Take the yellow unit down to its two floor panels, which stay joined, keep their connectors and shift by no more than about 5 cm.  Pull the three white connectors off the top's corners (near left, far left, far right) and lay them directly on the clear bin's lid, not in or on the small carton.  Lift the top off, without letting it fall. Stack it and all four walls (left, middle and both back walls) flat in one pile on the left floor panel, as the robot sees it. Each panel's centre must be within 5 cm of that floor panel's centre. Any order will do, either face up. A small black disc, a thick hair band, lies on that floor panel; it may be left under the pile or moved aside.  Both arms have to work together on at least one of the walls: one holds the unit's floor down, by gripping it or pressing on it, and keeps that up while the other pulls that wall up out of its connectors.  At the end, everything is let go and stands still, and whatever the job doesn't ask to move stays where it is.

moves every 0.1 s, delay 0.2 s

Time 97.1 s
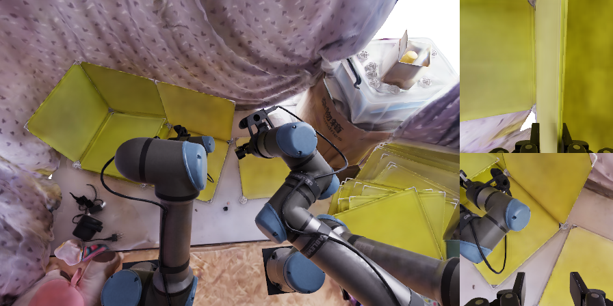C565 R528670339475588540585500553046 L420743372407534512533594490022

L502511500498500492515
L503512500497500491514
L503512500497500489509
L505510500497500486509
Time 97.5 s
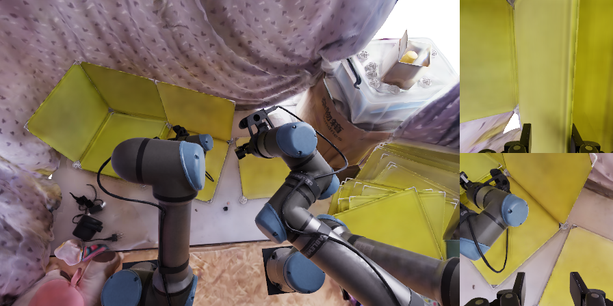C565 R528670339475588540585500553046 L421748371411544510543590487037

L507506499497500486500
L508504499497500486500
L508505498496500487500
L509504497497500487500
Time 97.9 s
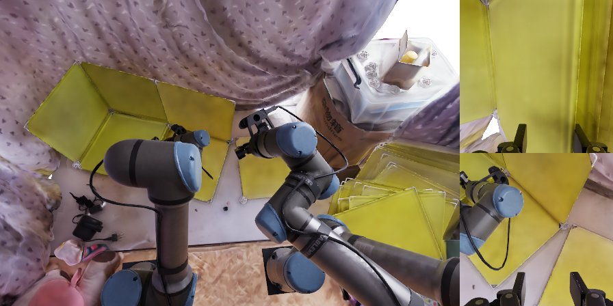C565 R528670339475588540585500553046 L423752371419558508557581484046

L512502497497500488500
L515491496498500491500
L516482497498500494500
L510460499499500496500
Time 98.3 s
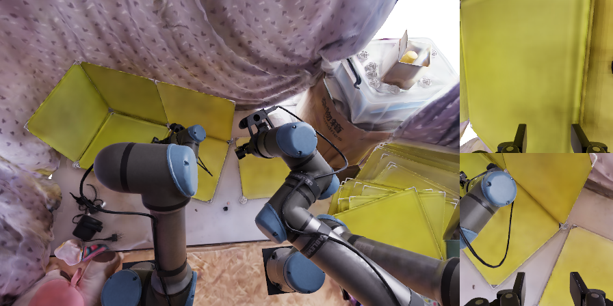C565 R528670339475588540585500553046 L427753370429571505569570480046

L503447501500500497500
L485438506500500495500
L473442510500500493500
L461445513500500491500
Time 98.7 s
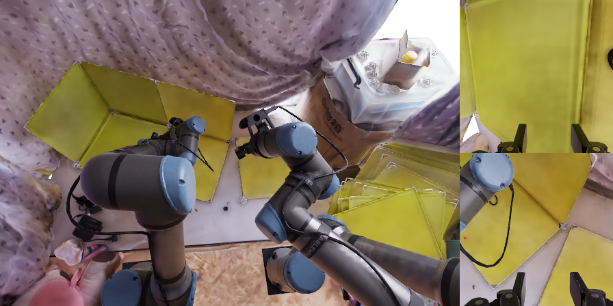C565 R528670339475588540585500553046 L429739369433574504572566479046

L461447514500501491500
L458448514500501490500
L459448515499501490500
L458448514500500490500
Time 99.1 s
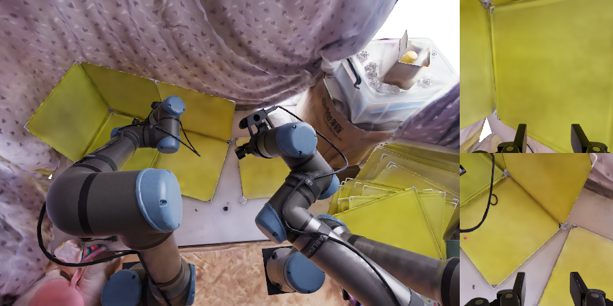C565 R528670339475588540585500553046 L416720373441581504579558478046

L459448514500501491500
L459448513500501491500
L459448514499501491500
L459448514499500491500
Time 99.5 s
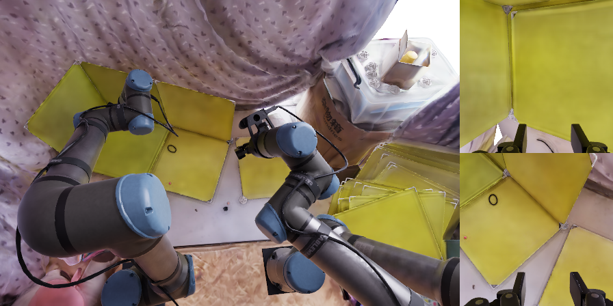C565 R528670339475588540585500553046 L401702379452588504585548477046

L459447514500500491500
L460449513500501491500
L461453512500501491500
L470463510499501493500
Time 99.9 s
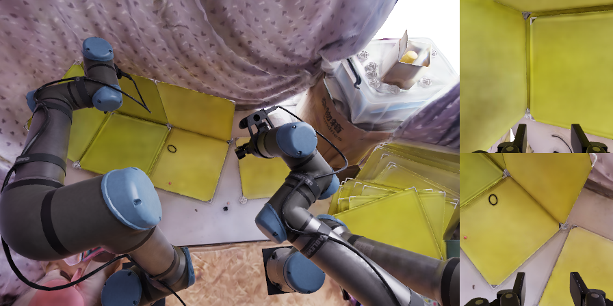C565 R528670339475588540585500553046 L386683384462592503590537476046

L477472508500500494500
L489486504
L495494502
hold
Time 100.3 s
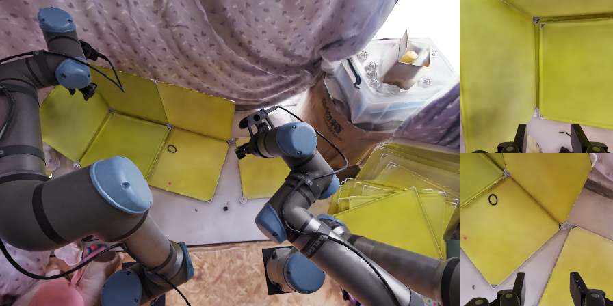C565 R528670339475588540585500553046 L376670387470595503592529475046

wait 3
L496500502499500499500
L484501509498500496500
L467502517498501492500
L452504522498501488500
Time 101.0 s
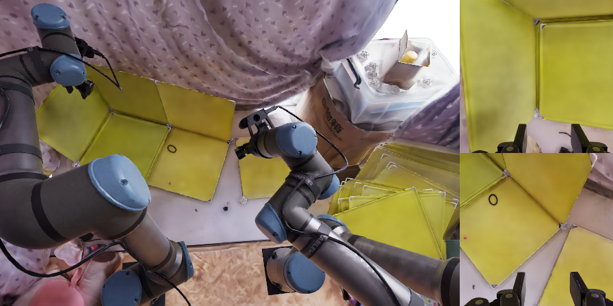C565 R528670339475588540585500553046 L374670388472596502593528475046

L443507522498501486500
L441509518498501485500
L445510512500501486500
L455509507501500488500
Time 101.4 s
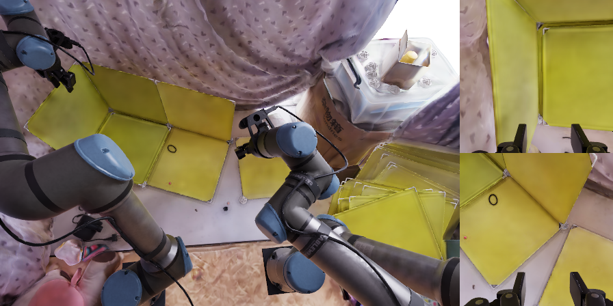C565 R528670339475588540585500553046 L358671396486599500596513473046

L470507503501500492500
L486504501500500497500
L497501499
hold
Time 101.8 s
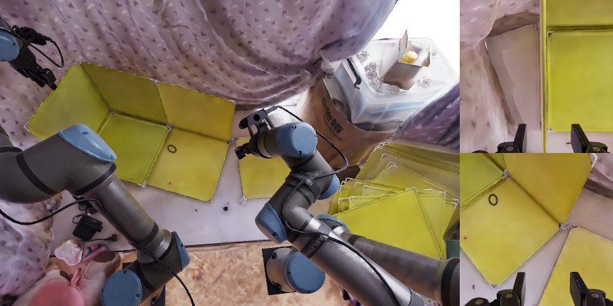C565 R528670339475588540585500553046 L343674398500600500596500473046

hold
hold
hold
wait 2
R497502503
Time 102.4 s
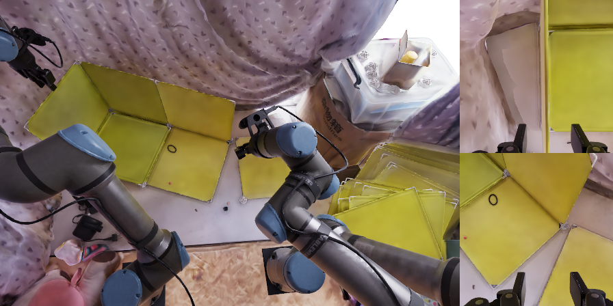C565 R528670339475588540585500553046 L343674398500600500596500473046

R491505508
R481511517499500500500
R471518525
R462528533498501499500
R455537537
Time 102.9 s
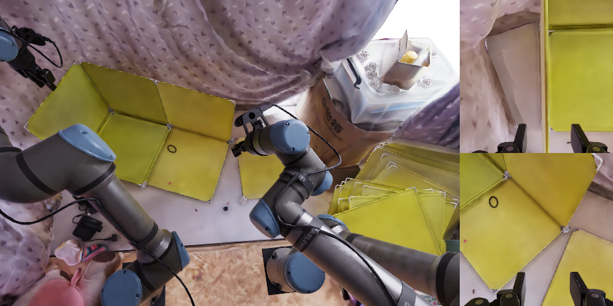C565 R524672343475588540585500553046 L343674398500600500596500473046

R450547541498502499500
R448557542
R448568542498502499500
R450577539498502498500
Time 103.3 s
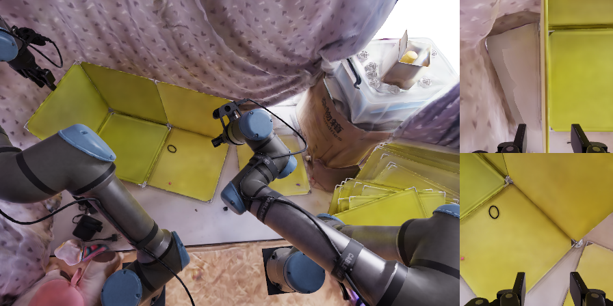C565 R507686356477589538586500552046 L343674398500600500596500473046

R453585535498502498500
R459589530498502499500
R465592524
R472590518498502499500
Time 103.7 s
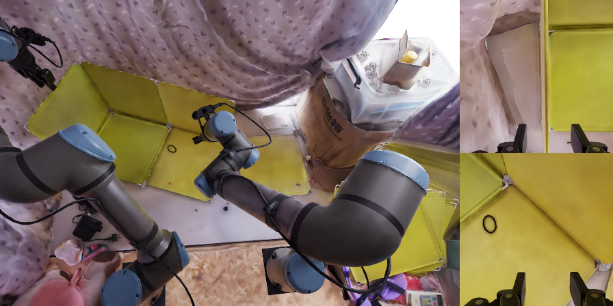C565 R490715370479591537587500550046 L343674398500600500596500473046

R479586512
R485577508498501498500
R491565504
R494549502
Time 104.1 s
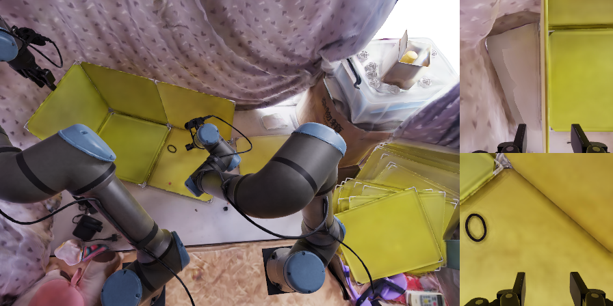C565 R480746377481592535588500548046 L343674398500600500596500473046

R497531500
R498514500
R499504500
hold
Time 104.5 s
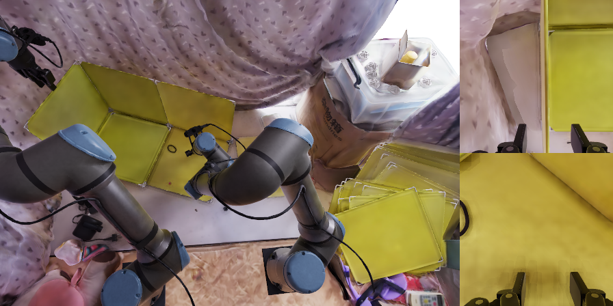C565 R478763378481592534588500548046 L343674398500600500596500473046

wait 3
R500501499
R500502499
R500503500
R501504500
R501503500
R500502500
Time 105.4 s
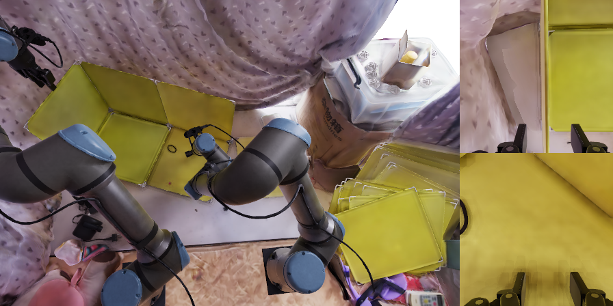C565 R478764378482592534588500548046 L343674398500600500596500473046

R501503500
R501503500
R500503500
R500503500
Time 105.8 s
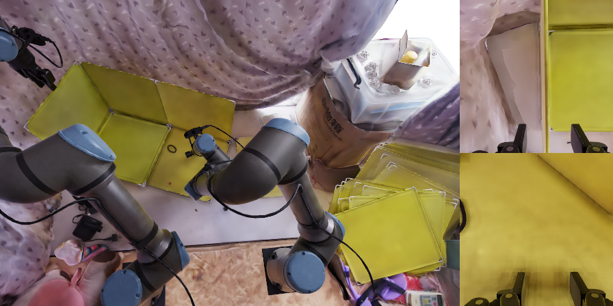C565 R478765378482592534588500548046 L343674398500600500596500473046

R500503500
hold
hold
hold
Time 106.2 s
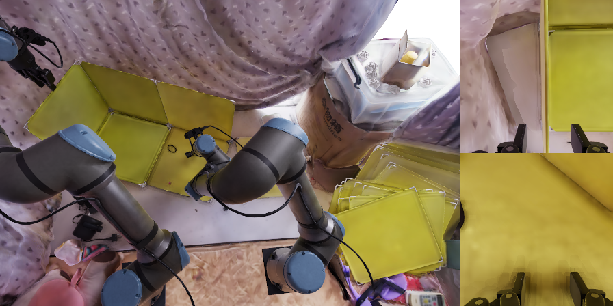C565 R478766377482592534588500548046 L343674398500600500596500473046

hold
R500501500
R500502500
R500502500
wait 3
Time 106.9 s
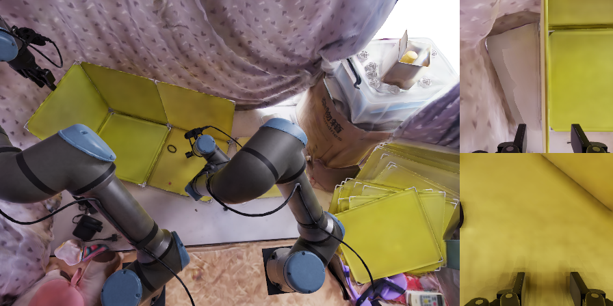C565 R478767378481592535588500548046 L343674398500600500596500473046

hold
L500506500
L500512500
L500517500
L501516500
L501516500500500500494
R501501500 L500516500500500500494
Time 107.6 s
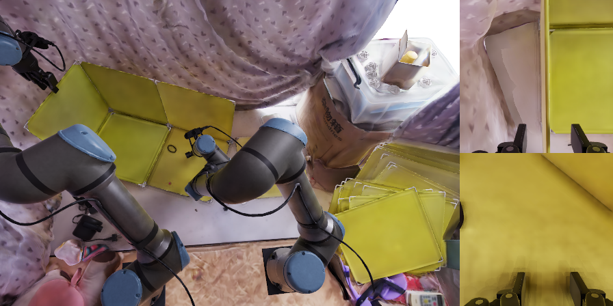C565 R478767378481592535588500548046 L343679398500600500596500473046

L500516500500500500494
L500510500
L500507500500500500487
L499506500500500500488
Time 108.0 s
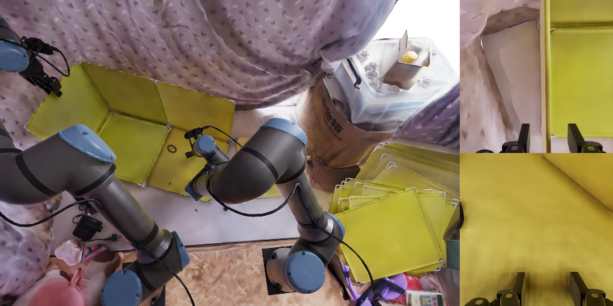C565 R478767378481592535588500548046 L343684398500600500596500473040

L500505500500500500471
L500502500500500500483
L500500500500500500473
L500500500500500500488
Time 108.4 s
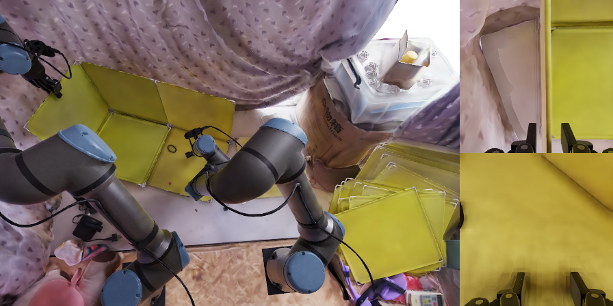C565 R478767378481592535588500548046 L343686398500600500596500473019

L500500500500500500490
L500500500500500499495
L500499500500500500495
L500498500500500500495
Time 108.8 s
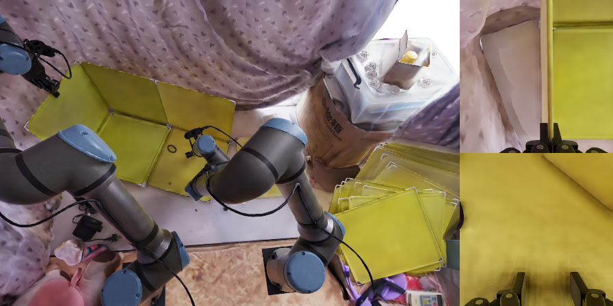C565 R478767378481592535588500548046 L343686398500600500596500473005

L499498500
L499496500
L499493500
L499492501
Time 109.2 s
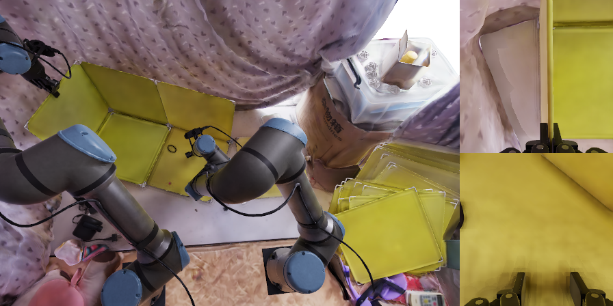C565 R478767378481592535588500548046 L343686398500600500596500473005

R500500500 L500500500
L500500500
R500499500 L501504499
hold
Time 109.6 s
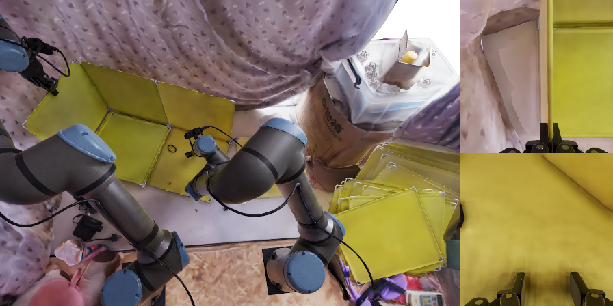C565 R478767378481592535588500548046 L343684398500600500596500473005

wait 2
R501500499 L499498500
R502501499 L498495501
R502501499 L498489501
L498487501
L499492500
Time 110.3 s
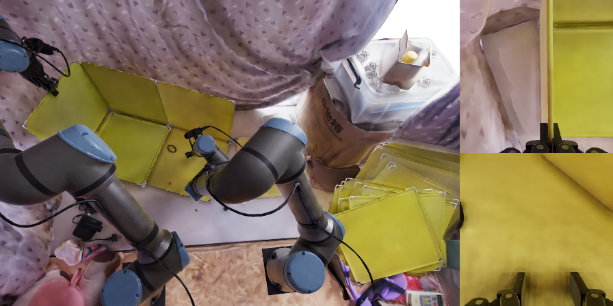C565 R478767378481592535588500548046 L343683398500600500596500473005

L499492500
L499490500
L498485500
L498487500
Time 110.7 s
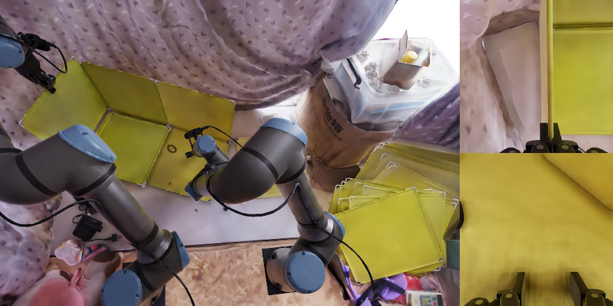C565 R478767378481592535588500548046 L343679398500600500596500473005

R521487492 L499478487500500502495
R541474485 L500469473501500504495
R555462481 L513462465504501512495
R554462482 L524462469506502518495
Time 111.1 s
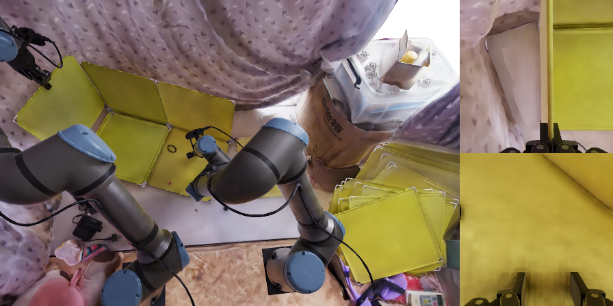C565 R482765376482592534588499548046 L343672396499600500596501473005

R552462482 L534465472507502522495
R551462482 L534465474507502521495
R545463483 L534467475507502521495
R542465485 L534466475507502521495
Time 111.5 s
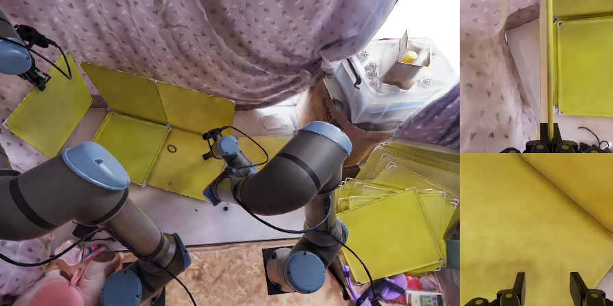C565 R501751369482592534588499548046 L352658384477597508593524472005

R537466487 L534466475507502522495
R536466488 L534466474507502522495
R533466488 L534466475507502522495
R531466489 L534467475507501521495
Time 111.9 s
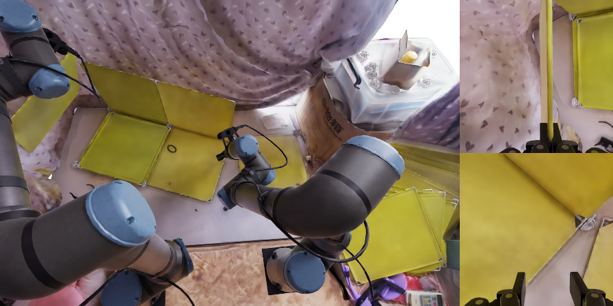C565 R516739363482592534588500548046 L364646375452586517582551473005

R527468490 L534467476507501521495
R525469491 L533469476507502520495
R518476493 L526475481505502516495
R513480495 L519481486504501512495
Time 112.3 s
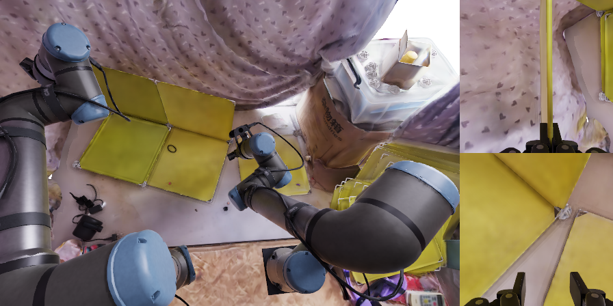C565 R527727359482592534588500548046 L377634366432569525565573477005

R506490498 L509490494502500506495
R503495499 L503496498
L499500500
hold
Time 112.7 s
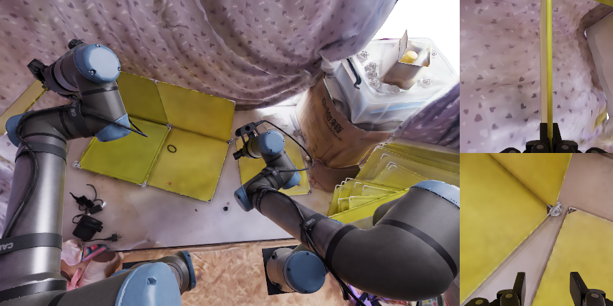C565 R532721357482592534588500548046 L383628361423557529554582480005

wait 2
L501508505
L505530516500499501495
L512562529500497502495
L521593536500496503495
L531614535500496504495
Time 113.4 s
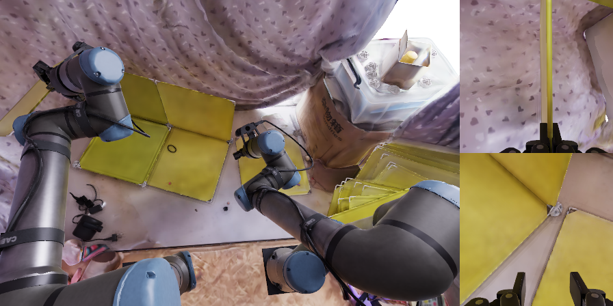C565 R532721357482592534588500548046 L384634364423557529553582480005

L541627525501496506495
L548630510501496508495
L551624493502497509495
L548610480503498509495
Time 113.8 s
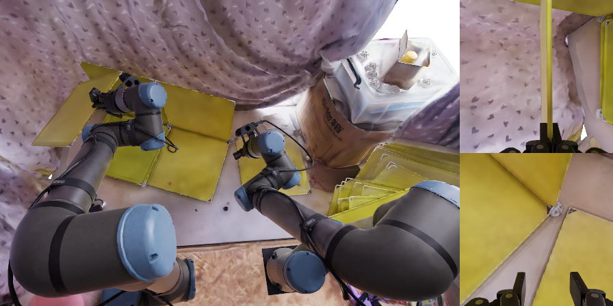C565 R532721357481592534588500548046 L396674375418552525549586484005

L542590473503499508495
L531566473503499507495
L520540480502500504495
L508518490
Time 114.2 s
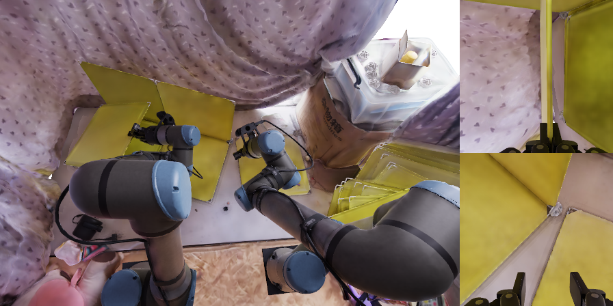C565 R532721357481592534588500548046 L413712368412542524540591489005

L502505497
hold
hold
hold
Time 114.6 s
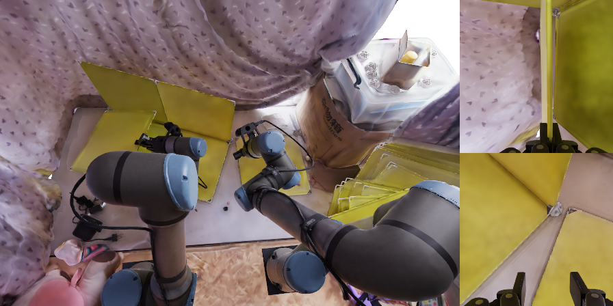C565 R532721357481592534588500548046 L416719364411539525538592490005

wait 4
L501505503500500502495
L502511505500500503495
L503514507501500504495
L503512506501500503495
L503511507501500503495
L503512507501500503495
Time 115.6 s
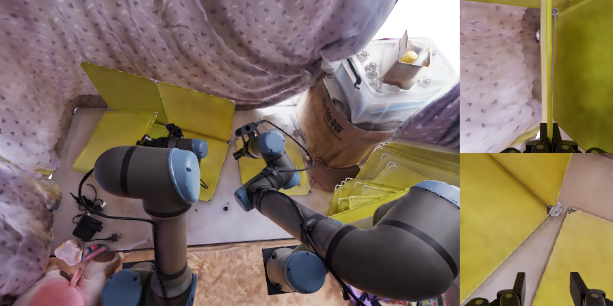C565 R532721357481592534588500548046 L416723366410536525535593490005

L504514507501500504495
L504514507501500504495
L503509505
L502509505501500502495
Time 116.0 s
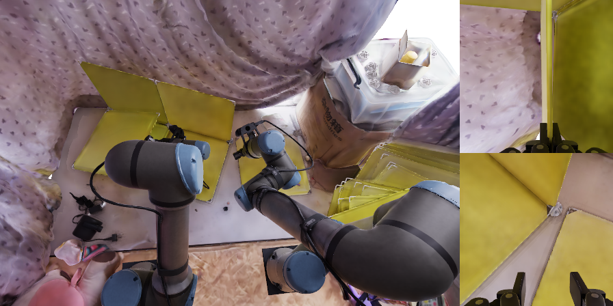C565 R532721357481592534588500548046 L417728368409532525531595491005

L502510505501500503495
L503514507501500504495
L503514507501500504495
L503509505
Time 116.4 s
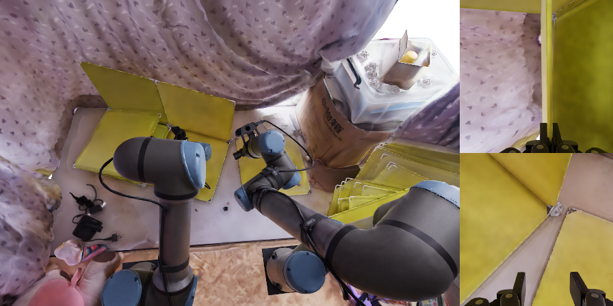C565 R532721357481592534588500548046 L418732370408528526527596492005

L503510504500501499514
L503512503499501496507
L503517503499500494507
L502512501499500496500
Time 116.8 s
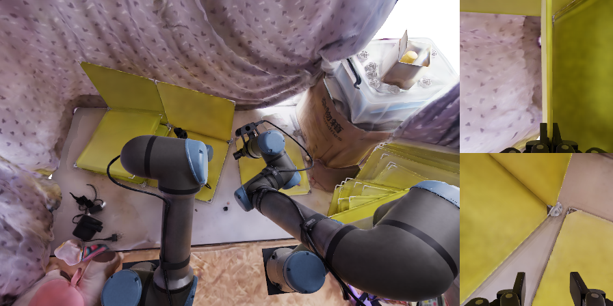C565 R532721357481592534588500548046 L419736372407527526526596493010

L502510501499500494514
L502512500498500492515
L502513500498500491514
L502512500498500491516
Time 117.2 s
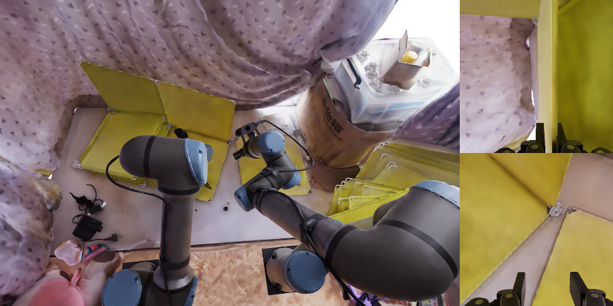C565 R532721357481592534588500548046 L420741372409534526532594491018

L503512500498500491514
L502511500498500491514
L504510500497500491507
L505509499497500489505
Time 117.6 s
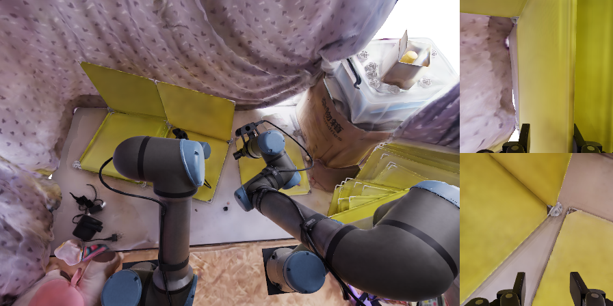C565 R532721357481592534588500548046 L421747372414545524543589488040

L507507499497500487505
L507505498497500486500
L508504499497500486500
L508504498497500487500
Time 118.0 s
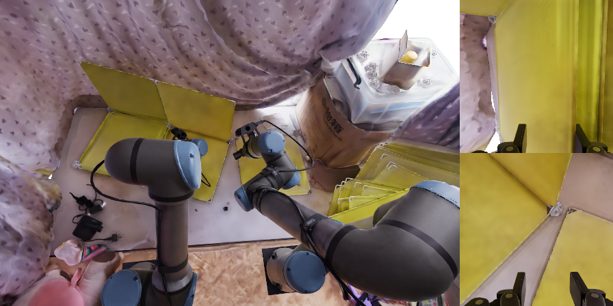C565 R532721357481592534588500548046 L422750371421558522555582484046

L511502498497500489500
L514500496497500490500
L511499498498500494500
L510485498499500496500
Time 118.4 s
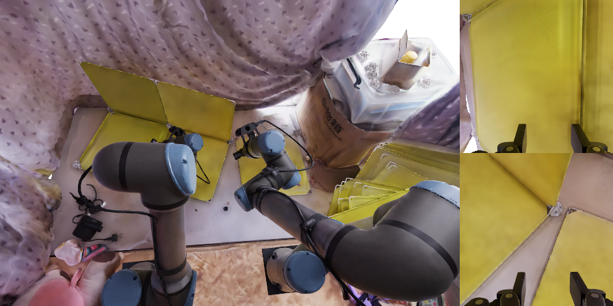C565 R532721357481592534588500548046 L426752370431570519567571481046

L511471498500500498500
L510449500502496496500
L506440502503493496500
L499435509505487494500
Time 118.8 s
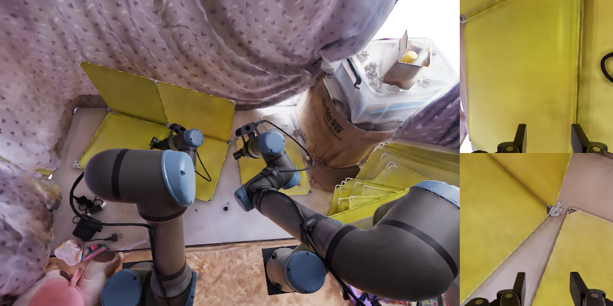C565 R532721357481592534588500548046 L430746369435574518571567480046

L496439512506483493500
L492443514508480491500
L492444513508480491500
L492445513508480491500
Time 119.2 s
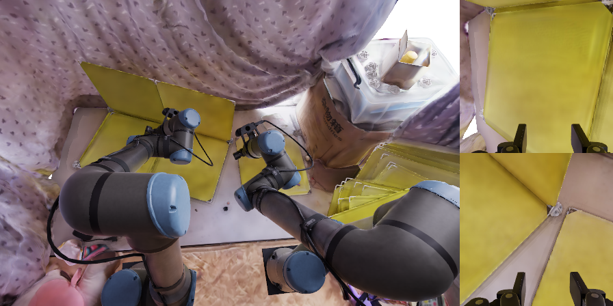C565 R532721357481592534588500548046 L429724372438578512578562496046

L493444514507480491500
L493444514508480491500
L493444514508480491500
L492444513508480492500
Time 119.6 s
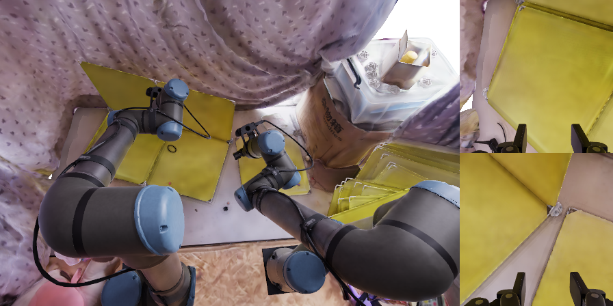C565 R532721357481592534588500548046 L427705377446584504582552522046

L492444513507480492500
L493446512507481492500
L494447512507481491500
L495459509506485493500
